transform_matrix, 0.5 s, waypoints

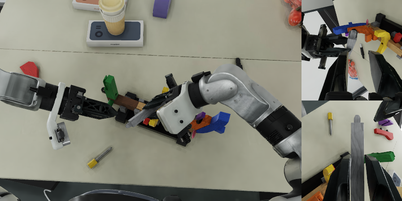R 258 14 191, -18 78 -61, 59 58 57, 15. L 232 90 204, 4 -88 -48, 17 48 -86, 24. Camera 62 -18 683, 41 6 -91, 14 -99 0
right matrix: -0.791 0.586 -0.176 0.258 0.255 0.577 0.776 0.014 0.557 0.569 -0.606 0.191; gripper: 0.015
left matrix: -0.985 0.166 0.039 0.232 0.046 0.482 -0.875 0.090 -0.165 -0.860 -0.482 0.204; gripper: 0.024

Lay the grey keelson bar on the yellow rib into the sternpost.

right gripper: 0.002
left matrix: -0.888 -0.314 0.336 0.240 -0.409 0.205 -0.889 0.105 0.210 -0.927 -0.311 0.181
